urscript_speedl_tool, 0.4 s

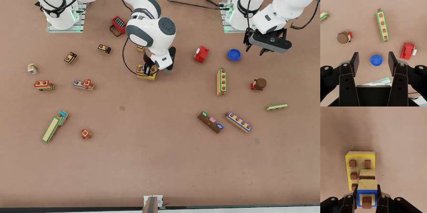R -55 955 520, -24 97 4, -19 0 -98, 32. L 383 718 476, 0 100 0, -94 1 34, 52. Camera 1050, 1 95 32, 100 -2 0

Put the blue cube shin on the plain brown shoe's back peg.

speedl(in_tool([0.000, 0.000, 0.000, 0.00, 0.00, 0.00]), a=5) # right
rq_move(254) # right
speedl(in_tool([0.000, 0.000, 0.000, 0.00, 0.00, 0.00]), a=5) # left
rq_move(106) # left
